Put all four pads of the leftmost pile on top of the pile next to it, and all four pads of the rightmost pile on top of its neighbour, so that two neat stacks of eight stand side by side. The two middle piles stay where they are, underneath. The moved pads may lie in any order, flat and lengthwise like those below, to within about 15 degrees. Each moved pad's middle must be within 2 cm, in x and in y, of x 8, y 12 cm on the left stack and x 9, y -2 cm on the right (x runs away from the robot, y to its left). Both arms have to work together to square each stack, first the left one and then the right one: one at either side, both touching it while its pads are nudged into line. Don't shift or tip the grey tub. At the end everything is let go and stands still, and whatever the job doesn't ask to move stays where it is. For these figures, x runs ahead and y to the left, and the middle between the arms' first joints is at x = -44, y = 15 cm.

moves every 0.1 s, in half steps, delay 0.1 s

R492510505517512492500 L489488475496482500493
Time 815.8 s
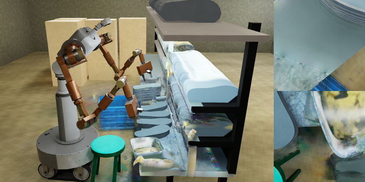C520 R502681594530595495488499401084e424678595 L527680823529596497428519433084e458674849

R484518516534522482500 L480474446492464501492
R480520516538524482500 L475476410492458501484
R478520520537524484500e420518540 L472484384492456499486
R482516516535522484494e423512534 L473490376492458499483
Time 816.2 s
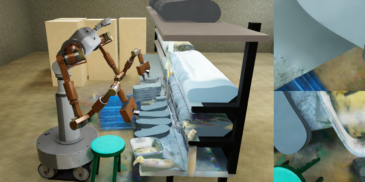C520 R499685595544589512471526408084e412681603 L522676807529596501453516413065e460675833

R483516514531518485494 L471492374490462501486
R483516514529518487500 L473496372490464501483
R484516518529518487500 L475502372492464501486e473492376
R485516516527516487500 L481506373494466501484
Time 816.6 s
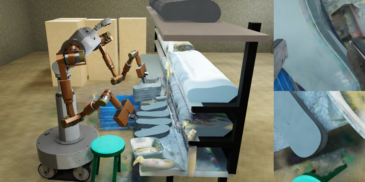C520 R496688597556580523463548421079e398683612 L516676781527596505480511403041e457675807

R485516516527514489500e444498544 L485510377494470501487
R487514513525514489500e448494539 L487516375492472501486
R487518513523514490500 L489518376494472501489
R489518515523514490495 L489522374494474501487e500476444
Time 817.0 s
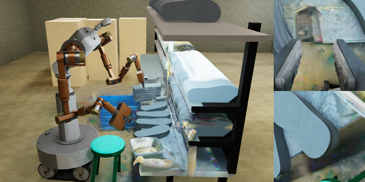C520 R493691598566570529459565435079e387682623 L514680755525596508503507400020e453671788

R487518513523514490495 L493522376494476501490e511474455
R485524514527518485500e447484550 L502534385494476501493
R485530516533520485500e439480552 L507546387494472501495
R480542516540524482495 L516566404494476501495e511478471
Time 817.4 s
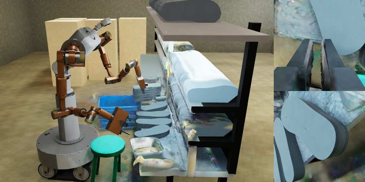C520 R490697600576557531459579455074e378679635 L515689730523597509524504403003e453666778

R478548516544528477495 L527586427496478500500e528486495
R482542518538526482500 L529576451496482500500
R485536514533520487500e465480534 L524562463498488500500
R493516511519510490500e468488505 L512532481498494500500
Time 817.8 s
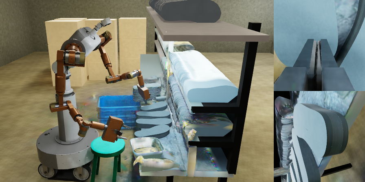C520 R487706602589536528466593487070e371674647 L521706719522597510537502407000e455663775

R497500506 L501504494e513500509
R503494506 L498496496e513500509
R503496506
R502496504 L500498496
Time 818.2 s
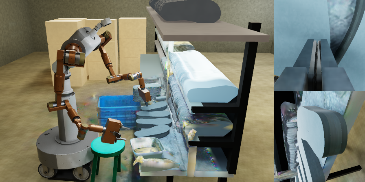C520 R485708602589536528466593489070e368673647 L521707718522597510537501407000e458662774

R502496504 L500496496
R502498504 L498498496
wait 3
L521510494501504508500
L543522486500508516500
L547528483500508516500
L545534487499506514500e571458503
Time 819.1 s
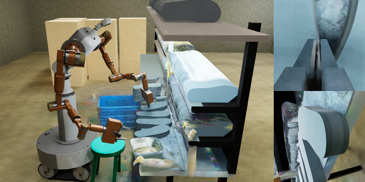C520 R486707602589535528467594489070e369673648 L527711715513599509533504406000e464658773

L526540495499504510500e554474515
L510540501
L502542502500500504500
L500542500
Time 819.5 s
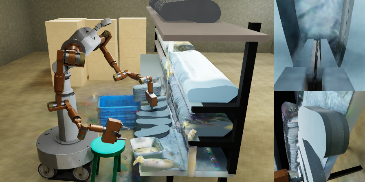C520 R486707602589535528467594489070e369673648 L531719715508599508531505405000e472654774

L500530502e513498513
L498520502e516500516
L499508506
L495502511
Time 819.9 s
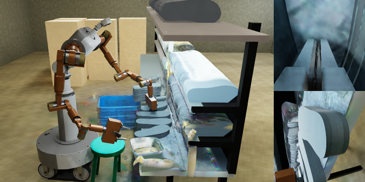C520 R486707602589535528467594489070e369673648 L531724715508599508531505405000e473654776

L484502516
L478500522
L476500525e502522542
L475504529e505522546
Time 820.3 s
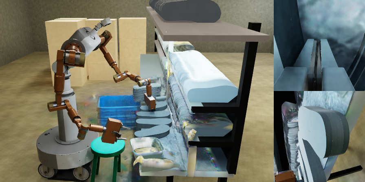C520 R486707602589535528467594489070e369673648 L527723718508599507531504405000e471658781

L479502530
L479502528
L479502528
L479500528
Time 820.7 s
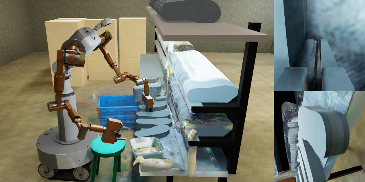C520 R486707602589535528467594489070e369673648 L522724724508599507531504405000e471662788

L489494511e508504521
L497488492e519490506
L495464490
L491440495500500496500
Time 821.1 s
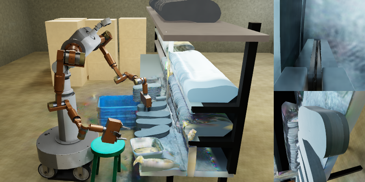C520 R486707602589535528467594489070e369673648 L520721726507599508531506405000e471664792

L480430504491494487514
L471426513482490480508
L463454534465482471513
L457482549450476467513e402578641
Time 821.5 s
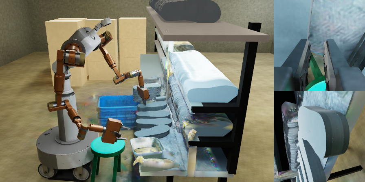C520 R486707602589535528467594489070e369673648 L515705727523597493538484409018e463670803

L452494557448476467518e377570655
L450498563448476467515
L448506564449474469516
L448506562448474467513
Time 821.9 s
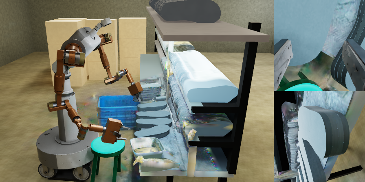C520 R486707602589535528467594489070e369673648 L507703739551578464544440434046e433680833

L446512562448474467514
L446518564450476467511e272454591
L448520558455480468510e269442525
L455518553459480474508
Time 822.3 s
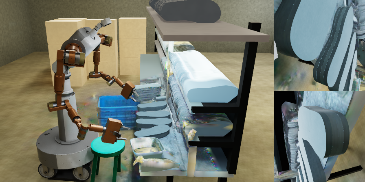C520 R486707602589535528467594489070e369673648 L497704752576543451533410472066e394675851

L467516528481490488500
L479514506e437478454
L496504498e480494480
L500500500
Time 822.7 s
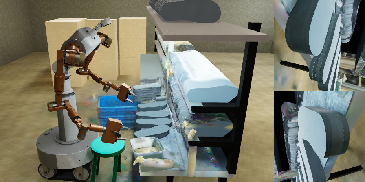C520 R486707602589535528467594489070e369673648 L493706755580535451530406482068e370668844

hold
hold
R513522513504496483500 L511526487490502485500
R527546523511490469500 L520550476481506470500
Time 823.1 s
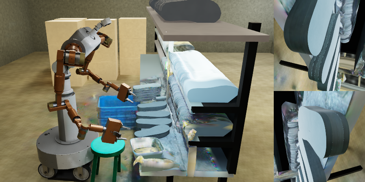C520 R487709603591530530472595489070e371674646 L496707755581531450525405482068e369668835

R535556529516488464494e542524460 L510570465472506465496e507502353
R541556530518488460494e557528448 L522568460465504455500e570538417
R543536524512494475494 L541548472472496465495e584546451
R542518518505498489495 L548522475486496485495
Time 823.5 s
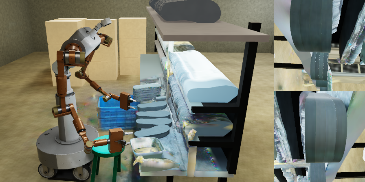C520 R495720610592504539496600499062e380678640 L499720748583504444503400497063e370670812

R538506518504498496495 L538504474495500494494
R536500514 L532500477
R521498508500500500460e499502492 L519498488500500500460e520510514
R506498501500500500460e487500489 L506498495500500500460e510508523
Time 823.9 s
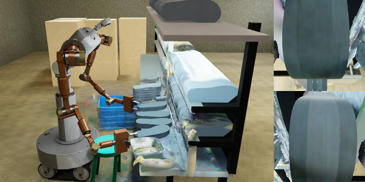C520 R502719614592501540500600499037e385679639 L506720743583500444500400500038e379674810

R498498500500500500463 L498500498500502500462
R500498500500500500474 L498500500500500500474
R500500500500500500475 L500498500500500500475
R500500500500500500475 L500498500500500500475e503502508
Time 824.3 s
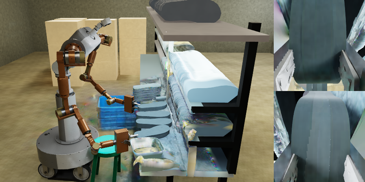C520 R502720613592501540499600500025e384679638 L506720743583500444501400500026e380675812

hold
hold
hold
hold
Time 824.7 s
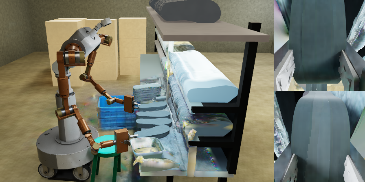C520 R502720613592501540499600500025e384679638 L506720743583500444501400500026e380675812

hold
hold
hold
R500472500 L500472500
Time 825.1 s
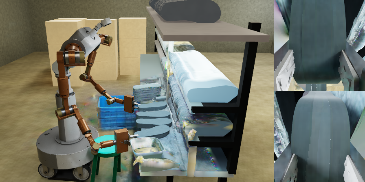C520 R502720613592501540499600499025e384679639 L506720743583500444501400500026e379674813

R500442498 L500444500
R498432504 L498432496
R499430510500502500490 L497430494500502500490e485494532
R500458544500510500490 L499460468500514500490e519512548
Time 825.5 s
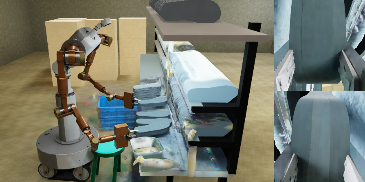C520 R502706613592502539498600499025e379677645 L506706742582500443500400500026e378674816

R500486576500516500490e458466577 L498488442500522500490
R499496593500518500490e454460579 L500498438502522500490
R499500591500518500490 L502498438500524500490
R501502586502518500490 L501498436500524500490e579526542
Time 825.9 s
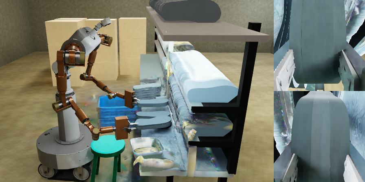C520 R502705631597502526498600498025e371670657 L505705729571501430502400500026e386677824

R501500588502518500490e424474502 L504500437500522498490
R498508583502514502490e439482490 L504506445500522500490
R496514575502512502490 L503510449500520500490
R500518556500512500490 L504516459500516498490
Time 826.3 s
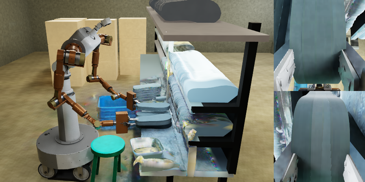C520 R502706647599502514499600498025e361665661 L506707717559501419501400499026e401681829

R501524548500510500490e492500497 L503522466500512498490
R501526528 L502524480500506500490
R499526508 L502526496
R500514502 L500514498
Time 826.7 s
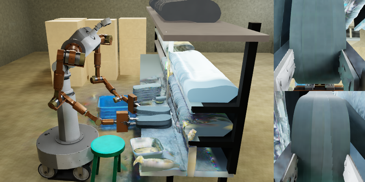C520 R502711655599501510499600499025e360665660 L506711712554501416500400499026e409683829

R500504502e497506488 L500504498
Re495504488
hold
hold
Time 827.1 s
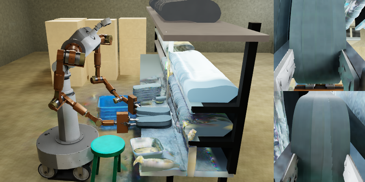C520 R503711655600501510499600499025e360666659 L506712712554501416500400499026e409683829

hold
R500500500500500500516 L500500502500500500516
R500500500500500500516 L500502500500500500516
R500500500500500500524 L500502500500500500524
R500500500500500500514e489510471 L500500502500500500514
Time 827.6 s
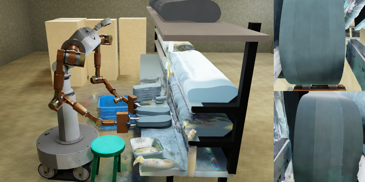C520 R503711655599501510499600499053e359666659 L506712712554501416500400500053e408683829

R478500498500500500508e472502467 L488500519500500500509
R455498496502500500505 L478498536500500500505
R453490497498486504500 L476492541507498505500
R456480502495470509500 L474488539513494511500
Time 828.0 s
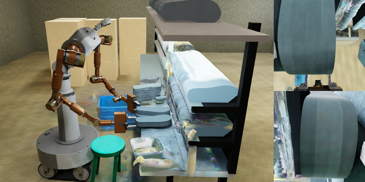C520 R496709655599501515499600500060e354666646 L504710717555502417501400498061e405682833

R475468507491456513492 L486474522517490512492
R490466505490446517492e496534221 L495474507520488516492
R495466513486442518490e559520168 L500474504522486520489
R497464508485442516492 L502474504524486522491
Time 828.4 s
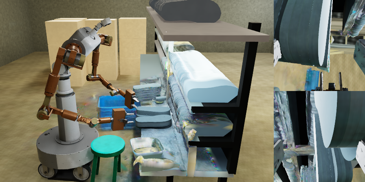C520 R493702657586514548488599493048e356668602 L502704721561522424514402483049e397680834

R506466519482450520485 L512472503527482527485
R505488512484472516487 L512484501516488518487e493500452
R508490503482472518500 L514482499516486520495e506502439
R523494532477484534485 L532484501526476536485
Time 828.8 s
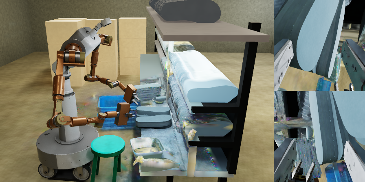C520 R494695665567527569480596482034e393659552 L503702722562546437534411469035e397680822

R531506513478498524485e715420442 L548484497526472542485
R527516485484504516495e596456480 L531484493512484523495e569506445
R505514487493500507500 L509488493500496504500e541508506
R493518489496500504500
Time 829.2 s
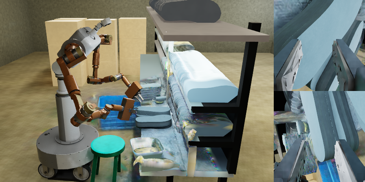C520 R500693666564539566472592473020e423648541 L510698721561562450552422466022e405681809

R491520489
R491520489496502504500
R491520489496502504500
R495512492
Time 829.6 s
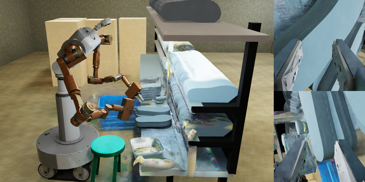C520 R499694666564540566470592473020e422648541 L510698721561562450552422466022e406681810

R496506496
R498504498
hold
hold
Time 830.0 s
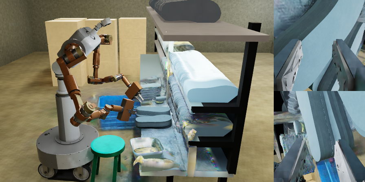C520 R499695665563541566470591473020e422648541 L510698721561562450552422466022e406681810

hold
R500496502e502500500
R503484512506498497500e502504504
R507468525512496495500e499510508
R506454538515496492500e497518514
R506440544519496490500e496522521
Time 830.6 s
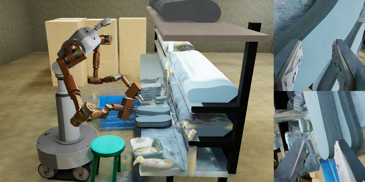C520 R500689670563534570473594479020e422650543 L510698721561562450552422466022e406681810

R505432550521492488500e494526525
R501426554523490488500e495530529
R497422555523490488500e491532533
R494422555521490486500e490536535
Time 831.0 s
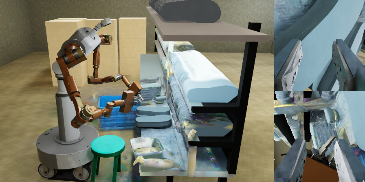C520 R500673681561515578484598494020e420656548 L510698721561562450552422466022e406681810

R491428551521488488500e486536540
R489436547517488490500e482536542
R492446541513490491500e482536544
R492458537512490497500e479536546
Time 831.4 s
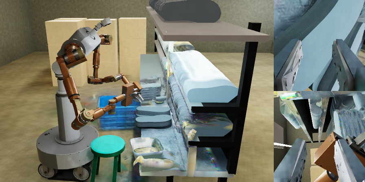C520 R498659691554500584492600505020e419663556 L510698721561562450552422466022e406681810

R495476531506492499500e475534547
R499492528505492506500e459542556
R508504517498496504500e435552573
R517520508495500507500e407566590
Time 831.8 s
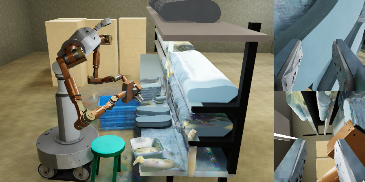C520 R498656697550499587491599507020e423664559 L510698721561562450552422466022e406681810

R524534500491504511500e379582611
R529546491487506515500e351596632
R532554483488510517500e319612655
R532560477486510522500e302622673
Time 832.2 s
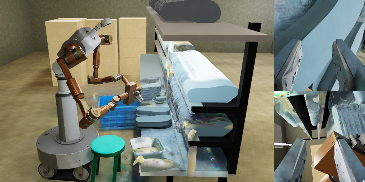C520 R504666695555509583482598502020e428662558 L510698721561562450552422466022e406681810

R531562471484510524500e290628688
R531562467483512526500e281632703
R527558467483510526500e273638718
R521552468483508526500e268642729
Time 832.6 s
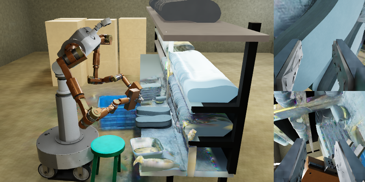C520 R510679688562521575469595500020e428662558 L510698721561562450552422466022e406681810

R517542472482506524500e263644739
R514528480484502522500e260648746
R509514489488498519500e260650750
R506504495487494515500e260650750
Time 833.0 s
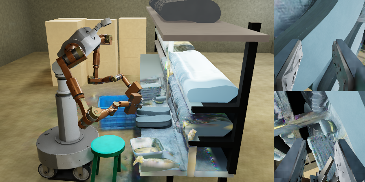C520 R512687683566527570463593499020e427661557 L510698721561562450552422466022e406681810

R504500498489492515500e260650750
R504500498489492515500e260650750
R504500498489492515500e260650750
R504500498489492515500e260650750
R504500498489492515500e260650750
R504500498489492515500e260650750
R504500498489492515500e260650750
R504500498489492515500e260650750
R504500498489492515500e260650750
R504500500489492515500e260650750
R504500498489492515500e260650750
R504500498489492515500e260650750
R504500500489492515500e260650750
R504500498489492515500e260650750
R504500498489492515500e260650750
R504500500489492515500e260650750
R504500498489492515500e260650750
R504500500489492515500e260650750
R504500498489492515500e260650750
R504500498489492515500e260650750
R504500498489492515500e260650750
R504500498489492515500e260650750
R504500500489492515500e260650750
R504500498489492515500e260650750
R504500498489492515500e260650750
R500492500503482486500 L506496501503494508500
R500482502505464471500 L512492501506490516500
R498480500503460468508 L518488498506490516500e566504481
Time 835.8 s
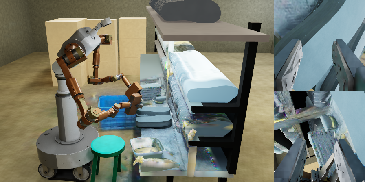C520 R512685684558519579473596497020e426661556 L511698721558567454558426466021e410681806

R502484498503460468508 L518488498506490518500e579504490
R502492502484464484511e526492501 L526486499509484525492
R506498503468472497509e533496509 L530484499511478531492
R508512503451488511509 L528486497509482529494e597480450
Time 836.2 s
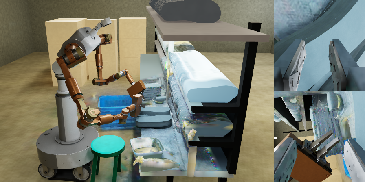C520 R511682685538518591488598486036e427662558 L516696722549580466575441470015e424679798

R512526501444504524507 L526486497507484525500e602482474
R522536496441524532508 L526490499508486521500
R527542491441538536506e517556607 L524496500508486521500
R531536487451550535506e511562624 L520498498506488519500e575476482
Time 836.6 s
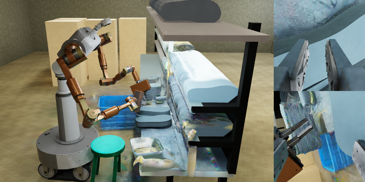C520 R512687686536553577467584457049e431666569 L520695722537590476588458477011e441675789

R518530496465552532505e507556630 L518498498506488518500e578478498
R512522503476548525505 L520500500508490517500
R507522505482548524500 L518502500506490516500
R506522503482546524505e488534644 L514502499504490516495e556478498
